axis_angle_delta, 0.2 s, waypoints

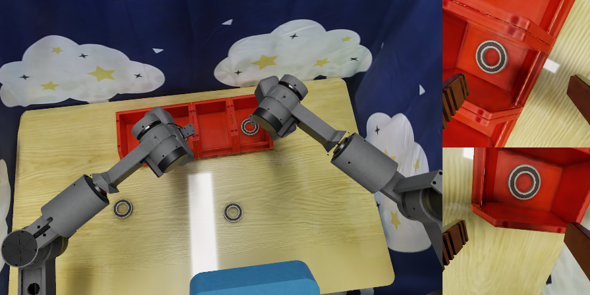R 534 -135 141, 22 3 -97, 95 21 22, 68. L 501 101 126, 24 -14 -96, -90 -39 -17, 68. Camera 145 35 1051, 33 -4 -94, -12 -99 0

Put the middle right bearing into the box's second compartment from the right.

right position: 0.0 -0.2 0.4; rotation: 0.65 -0.76 0.11 0.5
left position: -0.7 -0.5 0.0; rotation: -0.60 0.73 -0.33 0.1; gripper: 6.8
